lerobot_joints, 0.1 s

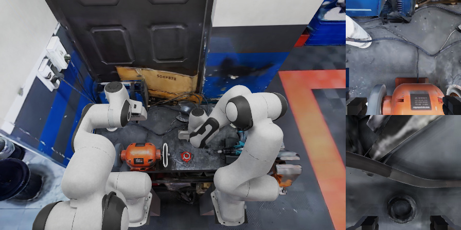R joints -11 27 28 -151 -30 163 90, 333 -91 21, -17 2 -99, -1 -100 -2, 52. L joints 1 -39 0 -160 1 120 46, 322 267 319, -1 2 -100, 0 -100 -2, 78. Camera -143 24 1181, 50 1 -87, -1 -100 -2
{"right_j1.pos": -11.4, "right_j2.pos": 26.6, "right_j3.pos": 28.0, "right_j4.pos": -150.7, "right_j5.pos": -30.0, "right_j6.pos": 163.0, "right_j7.pos": 90.4, "right_grip.pos": 67, "left_j1.pos": 1.1, "left_j2.pos": -39.4, "left_j3.pos": -0.3, "left_j4.pos": -159.5, "left_j5.pos": 0.9, "left_j6.pos": 119.6, "left_j7.pos": 45.6, "left_grip.pos": 100}

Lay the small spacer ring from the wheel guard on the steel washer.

{"right_j1.pos": -9.1, "right_j2.pos": 27.4, "right_j3.pos": 26.5, "right_j4.pos": -148.6, "right_j5.pos": -30.9, "right_j6.pos": 162.2, "right_j7.pos": 92.4, "right_grip.pos": 69, "left_j1.pos": 1.1, "left_j2.pos": -39.4, "left_j3.pos": -0.3, "left_j4.pos": -159.5, "left_j5.pos": 0.9, "left_j6.pos": 119.6, "left_j7.pos": 45.6, "left_grip.pos": 100}
